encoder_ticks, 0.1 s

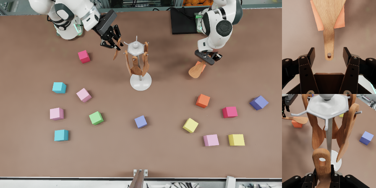R joints -92 23 139 -151 -28 170 10, 334 -90 319, 30 54 -79, 87 -49 -1, 27. L joints 46 -41 -76 -161 -45 126 54, 284 446 110, -17 14 -98, -67 -75 0, 60. Camera 849 48 1079, -31 -3 -95, 0 100 -3
999,2313,3628,327,1727,3981,2165,27,2569,1581,1178,212,1540,3478,2663,60

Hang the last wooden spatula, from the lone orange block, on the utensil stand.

971,2298,3656,350,1709,4018,2198,0,2586,1593,1154,219,1534,3492,2649,60
